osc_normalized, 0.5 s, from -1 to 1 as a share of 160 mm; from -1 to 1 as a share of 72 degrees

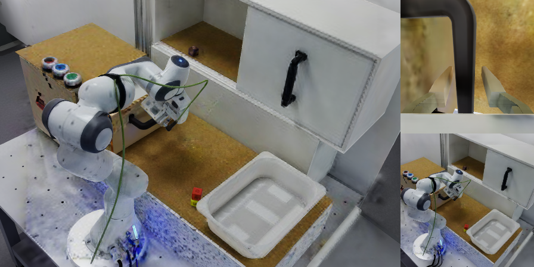R 331 125 121, -1 27 -96, 1 -96 -27, 46. Camera -625 -895 1266, 58 49 -65, 68 -73 6

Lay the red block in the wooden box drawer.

[-0.046, -0.249, 0.264, -0.074, 0.014, -0.121, -0.65]
